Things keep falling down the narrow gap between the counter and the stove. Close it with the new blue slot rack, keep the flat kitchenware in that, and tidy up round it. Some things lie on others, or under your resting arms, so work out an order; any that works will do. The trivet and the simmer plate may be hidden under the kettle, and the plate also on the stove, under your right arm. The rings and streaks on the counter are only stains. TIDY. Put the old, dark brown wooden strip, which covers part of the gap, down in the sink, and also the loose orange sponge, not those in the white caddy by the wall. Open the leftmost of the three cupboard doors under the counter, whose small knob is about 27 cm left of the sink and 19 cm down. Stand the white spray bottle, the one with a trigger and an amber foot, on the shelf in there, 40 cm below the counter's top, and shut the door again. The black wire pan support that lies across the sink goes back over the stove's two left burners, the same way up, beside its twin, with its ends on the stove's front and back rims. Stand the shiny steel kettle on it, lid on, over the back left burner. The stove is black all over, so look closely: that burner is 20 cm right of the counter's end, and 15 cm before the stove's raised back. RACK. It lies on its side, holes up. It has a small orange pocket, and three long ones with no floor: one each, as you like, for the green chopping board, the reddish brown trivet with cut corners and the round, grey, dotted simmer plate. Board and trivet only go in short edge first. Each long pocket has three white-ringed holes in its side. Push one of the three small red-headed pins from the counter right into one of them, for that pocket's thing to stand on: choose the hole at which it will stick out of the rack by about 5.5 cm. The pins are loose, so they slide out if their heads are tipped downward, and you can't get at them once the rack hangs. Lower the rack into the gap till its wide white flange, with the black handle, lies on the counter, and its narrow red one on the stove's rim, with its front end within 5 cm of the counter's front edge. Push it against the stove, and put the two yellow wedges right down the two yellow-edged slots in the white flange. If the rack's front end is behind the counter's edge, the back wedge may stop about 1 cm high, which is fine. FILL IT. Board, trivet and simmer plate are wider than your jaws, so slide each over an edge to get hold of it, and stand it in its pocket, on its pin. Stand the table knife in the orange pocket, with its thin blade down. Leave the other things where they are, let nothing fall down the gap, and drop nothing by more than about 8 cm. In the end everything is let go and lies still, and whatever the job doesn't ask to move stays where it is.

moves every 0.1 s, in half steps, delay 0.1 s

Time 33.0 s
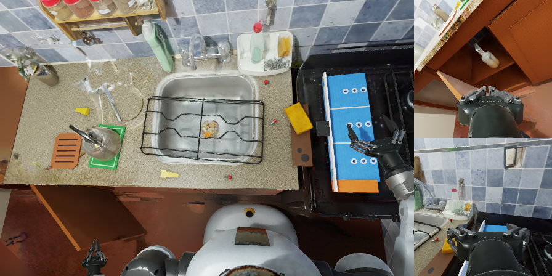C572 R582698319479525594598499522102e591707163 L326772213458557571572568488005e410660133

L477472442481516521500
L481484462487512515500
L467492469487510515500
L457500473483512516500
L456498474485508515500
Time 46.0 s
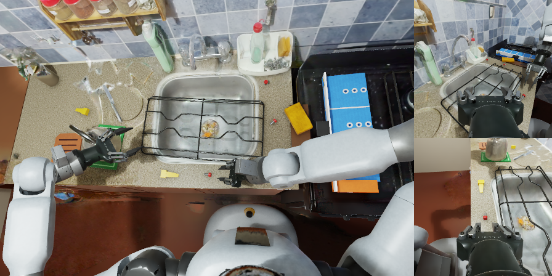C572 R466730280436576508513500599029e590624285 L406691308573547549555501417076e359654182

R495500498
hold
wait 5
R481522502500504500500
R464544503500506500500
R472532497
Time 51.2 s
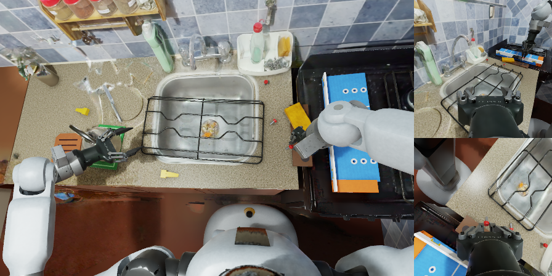C572 R535719302481598509441481578014e602590250 L406691308573547549555501417076e359654182

R571496528510484487490e524506476
R569498527510486489490
R570498526510486487490
R570498526509484485490
R571500528509484485490
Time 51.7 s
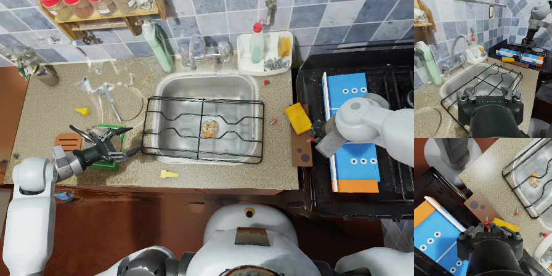C572 R554719310493598517425484564014e607591244 L406691308573547549555501417076e359654182

R571502528510484487490
R569502529510484487490e523512479
R569502527510486487490
R569504527510486487490
R569504527510484487490
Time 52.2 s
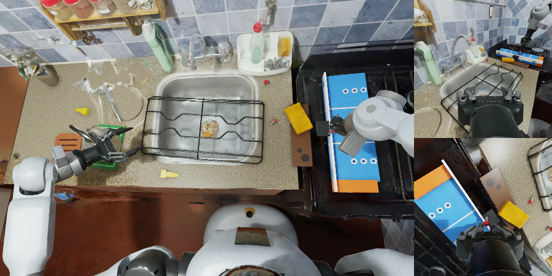C572 R570720316501597524415488551014e610592240 L406691308573547549555501417076e359654182

R570506524510484487490
R570508524511484486490
R567510523510486487490
R563510520508486488490
R559510520508488488490
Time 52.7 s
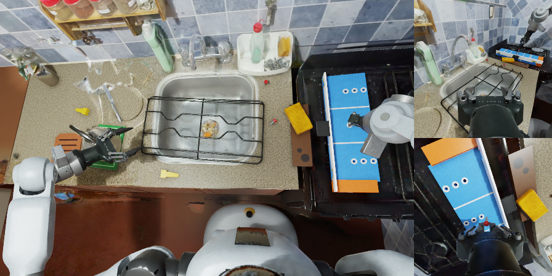C572 R587721323508594534407495536014e614595236 L406691308573547549555501417076e359654182

R548510514507490490490
R540508511506492493490e517516488
R527504506e513514490
R513510505502498499490
R509516505
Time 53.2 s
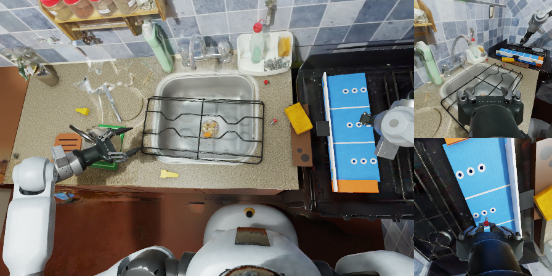C572 R595723325511591539404499529014e617598234 L406691308573547549555501417076e359654182

R509522500
R509518500
R510516502499500498490
R510516502
R507514501501498497490
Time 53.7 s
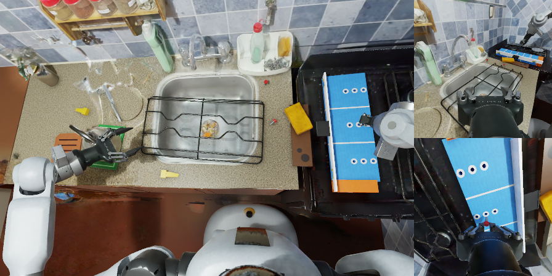C572 R596728325511592539404499529014e618599236 L406691308573547549555501417076e359654182

R505510502
R501508497
R501504497
hold
hold
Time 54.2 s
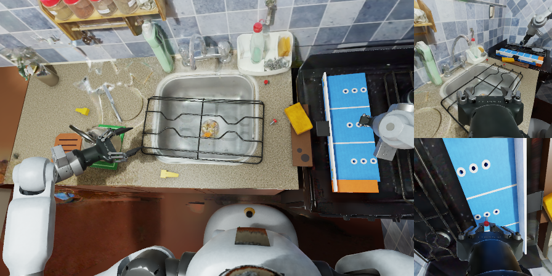C572 R597729326512591539404500528014e618600237 L406691308573547549555501417076e359654182

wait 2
R499510498499498498490
R499514498498498495490
R497514499498498495490
R498508501
R500506500
R500506500
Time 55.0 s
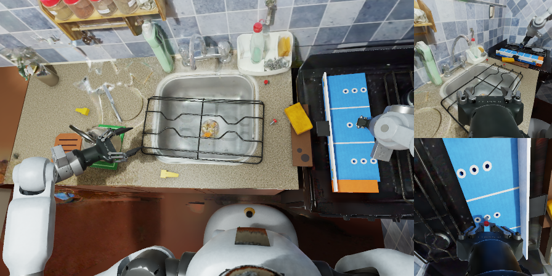C572 R597732325513591538404503527014e617600240 L406691308573547549555501417077e359654182

R500508500
R498510501
R499506503
hold
hold
